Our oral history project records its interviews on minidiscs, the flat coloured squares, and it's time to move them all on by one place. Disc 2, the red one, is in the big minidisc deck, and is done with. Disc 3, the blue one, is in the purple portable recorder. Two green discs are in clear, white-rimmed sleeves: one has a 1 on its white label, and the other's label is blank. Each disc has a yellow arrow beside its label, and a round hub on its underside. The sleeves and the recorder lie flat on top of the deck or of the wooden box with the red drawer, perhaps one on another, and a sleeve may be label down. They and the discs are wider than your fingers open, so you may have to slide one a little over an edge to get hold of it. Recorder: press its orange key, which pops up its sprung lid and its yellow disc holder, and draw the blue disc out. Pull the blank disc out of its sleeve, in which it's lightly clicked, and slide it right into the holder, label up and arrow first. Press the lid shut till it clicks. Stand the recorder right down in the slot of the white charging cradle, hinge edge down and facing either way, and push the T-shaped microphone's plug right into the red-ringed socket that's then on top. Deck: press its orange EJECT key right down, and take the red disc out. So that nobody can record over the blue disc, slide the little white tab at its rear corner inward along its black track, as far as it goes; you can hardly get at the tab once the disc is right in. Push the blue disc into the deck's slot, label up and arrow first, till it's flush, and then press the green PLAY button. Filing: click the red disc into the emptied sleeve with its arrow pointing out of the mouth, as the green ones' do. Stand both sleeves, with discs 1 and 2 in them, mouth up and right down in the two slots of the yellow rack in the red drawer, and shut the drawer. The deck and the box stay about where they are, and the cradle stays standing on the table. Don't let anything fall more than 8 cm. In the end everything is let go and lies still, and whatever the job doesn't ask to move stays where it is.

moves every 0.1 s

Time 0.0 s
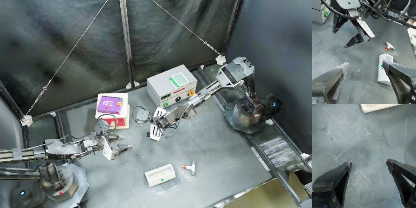C552 R493758409456585530523478595061 L472730376581541541555469423060

R504491510498503499474 L511492492500503496486
R508481520496506498474 L521485483499506493486
R509471528495509498484 L530478477499508490492
R505472524496508500500 L525480482499506492500
R506472523495508500500 L527479489499501490500
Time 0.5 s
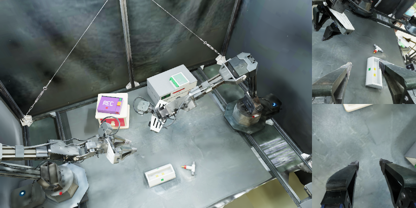C552 R496753417463588530529481594035 L480726370587535534547464419047

R509470525495509499500 L530478494499497489500
R510466530494510499500 L535477494497496487500
R506475523496508500500 L524482497497496491500
R505475523495508500500 L514491508499492495500
R506472524494508500500 L508498516499488498500
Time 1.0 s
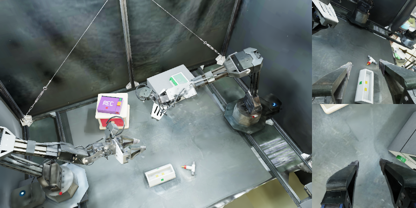C552 R501745427471592528539485591035 L488722370587527541549458424047

R508467530493510500500 L507502521499485499500
R504474524496508501500 L506499514499490498500
R504474524496509501500 L501500515500490499500
R505472525495509501500 L497504518501489502500
R508468533493511500500 L495508521501487503500
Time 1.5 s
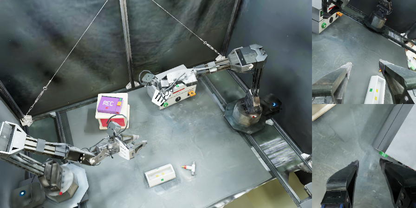C552 R505737438478595524550489586035 L488727378577530556563459434047

R504475526495508501500 L498503514500491501500
R504476525495508501500 L496504514500491502500
R506475526495509500500 L492507517501489504500
R509471533494511500500 L489510521501487505500
R505477526496509501500 L494505514501491502500
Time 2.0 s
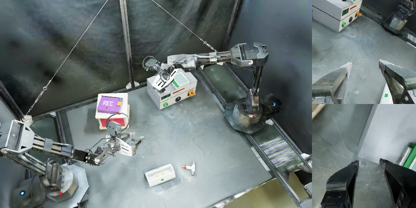C552 R509731449485597520560493580035 L484732385566535567575464445047

R506477526496508501500 L492505513500491503500
R507476527495509500500 L487507516500489505500
R510474536494511500500 L483510520500487506500
R506480527496509501500 L489505515501491503500
R507482527496509500500 L487505515501491503500
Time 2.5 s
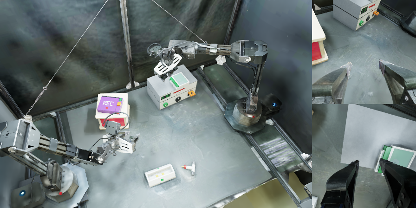C552 R514724462491599514571496570035 L477737391552540576586471457047

R507482527495509499500 L483508517501489505500
R510481537494511498500 L478511519500487507500
R507488528495509499500 L485506514500490504500
R507490528495509499500 L484505513500490504500
R507491530494509499500 L481507514500489506500
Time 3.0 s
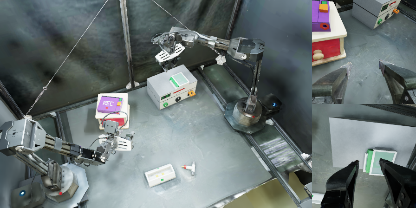C552 R518719474496600507580499561035 L469743397535545582593480471047

R511490538494511498500 L475510516499487507500
R511500536495511498500 L470511517499486508500
R508509527496508499500 L469512516499486508500
R504513518497506499500 L472510514499487507500
R501508511498503500500 L483505509500492504500
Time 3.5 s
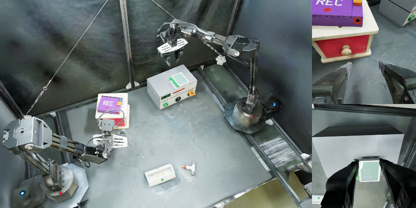C552 R522722486501600500587499550035 L456749402514550586599492489047

R500504506 L486503507500493504500
R498499503 L487503506500494504500
R498499503 L486503507500493503500
R498498502 L489502507500494502500
R498498502 L491501506500495502500
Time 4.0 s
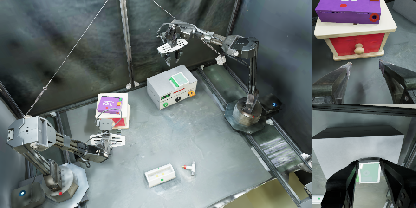C552 R522723486501600500587499549035 L451751404504551586600498497047

R498498502 L493501505500496502500
R498498502 L494500505500496501500
R498497502 L494500505500497501500
R498498502 L493500505501496501500
R498498502 L496499504501497500500
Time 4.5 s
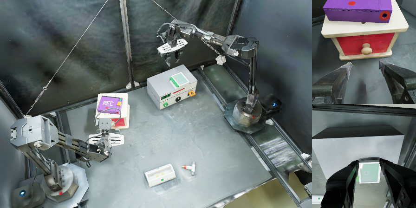C552 R522723486501600500587499549035 L447753406497552586600502502047

R498498502 L498498503
R498498502 L500497502
R498498502 L501497502
R498498502 L501497502
R498498502 L501497502
R498498502 L501497502
R499497502 L501497502
R499498501 L501497502
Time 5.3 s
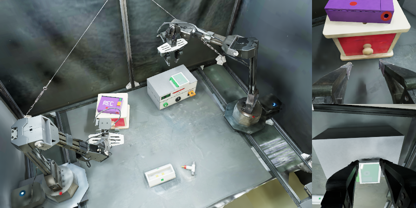C552 R522723487500600500587500549035 L446753406497551586600502503047

L500498501
L500498501
hold
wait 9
R502510499 L503504510501499499500
R504520497 L506509519503498498500
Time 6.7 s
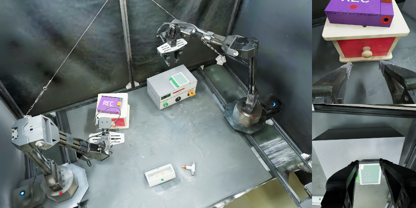C552 R522724487500600500587500549035 L447752408497550587600499504047

R505526496 L504511519502498499500
R505524495500501500500 L502509514
R505517496 L502506508
R504513497 L501507507
R504510497 L500508508
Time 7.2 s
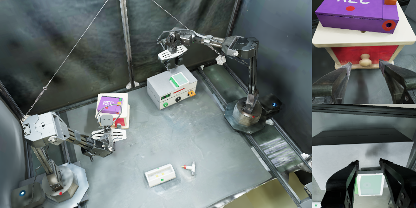C552 R523734486500600500587500549035 L448755414496549587600498506047

R503506497 L500506506
R504503494 L500504503
R506502492 L501502500
R506501492 L501502499
R505499490 L500502500
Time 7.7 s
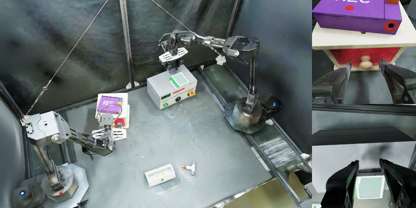C552 R524736485500600500587500549035 L448756415496549587600499506047

R505499489
R505499488
R503498491
R503498493
R502497494
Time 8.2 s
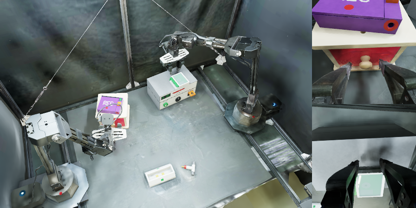C552 R525736483500600500587500549035 L448756415496549587600499505047

R501498495
R501498496
R502498495
R501498495
R502498495
R501497495
R501497496
R501498495
R502498495
R501497496
R503497491 L500500500500500500463
R505497487 L500500500500500500463
R507498484 L500500499500500500477
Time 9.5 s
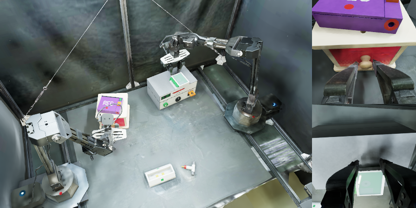C552 R526736482500600500587500548035 L448756415496549587600499505023

R507499485 L500500500500500500489
R506498487 L500500500500500500488
R505499488 L500500499500500500488
R506498488
R506499487
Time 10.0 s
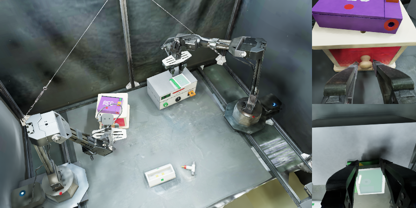C552 R528736479500600500587500549035 L448756415496549587600499505023

R505499489
R503499492
R502499494
R502499495
R502499495
R502499495
R502499495
R502500495
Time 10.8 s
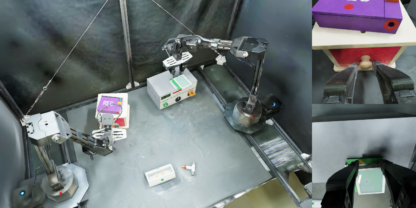C552 R529736477500600500587500548035 L448756415496549587600499505023

R501499496
R501500496
R501500497
R501500497
R501500497
R501500497
R501500497
R502499498
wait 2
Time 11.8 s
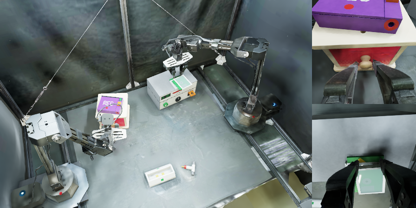C552 R529736476500600500587500548035 L448756415496549587600499505023

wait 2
R498495502 L501500497
R496490505 L501500493
R495479506 L501500488
R495472506 L501500484
R496480505 L500500480
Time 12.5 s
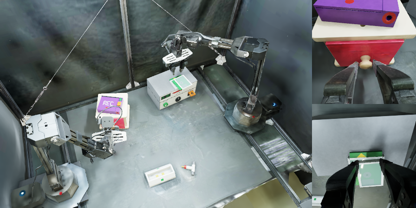C552 R528729476500600500587500549035 L448756411495549587600499506023

R498490504 L501501478
R498496504 L501501477
R498497504 L501501476
R498497504 L502501476
R498498504 L502501476
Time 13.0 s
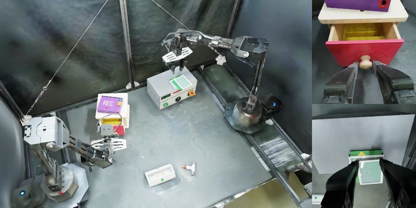C552 R528728476501600500587500549035 L449756401495549587600499506023

R499498504 L502501477
R499498504 L501501479
R498498504 L501501484
R499498504 L501501487
R499498504 L502501489
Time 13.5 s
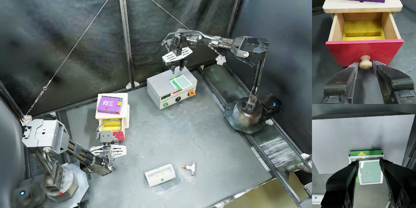C552 R528728476501600500587500549035 L449756395495548587600499506023

R499498504 L501501489
R499498504 L501501490
R499498504 L501501492
R499498504 L501501493
R499499502 L501501492
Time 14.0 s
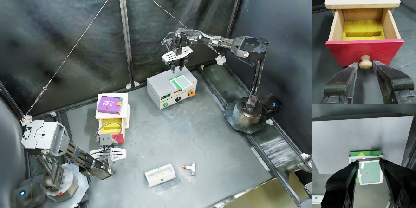C552 R528727477500600500588500548035 L449756391495549587600499506023

L501501494
L501501497
hold
hold
R500502500
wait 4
L500501499500501500521
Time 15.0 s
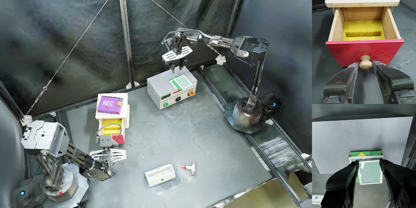C552 R528727477500600500588500548035 L450757390495549587600499506025

L501501499500500500520
L500500500500500501515
L498499502
L498499502
L498499502
L498499502
L499499502
L498499502
L498492494
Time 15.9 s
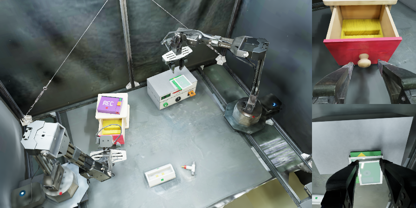C552 R528727477500600500588500548035 L450757389496549587600498505041

L499484487
L506478485501502503495
L512476487502503504495
L524477497503506509500
L533479504504509513500
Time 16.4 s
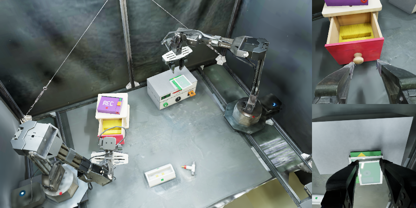C552 R528727477500600500588500548035 L455749384499547588600507497038

L526485507503507510500
L526487512504507510500
L531486516505509513500
L524488514504507510500
L526488515504507510500
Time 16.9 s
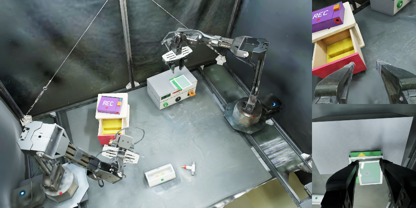C552 R528727477500600500588500548035 L467745387504542590595526484038

L531487518504509513500
L524490516503507509500
L525489519503507509500
L530487521504509512500
L523488518504507509500
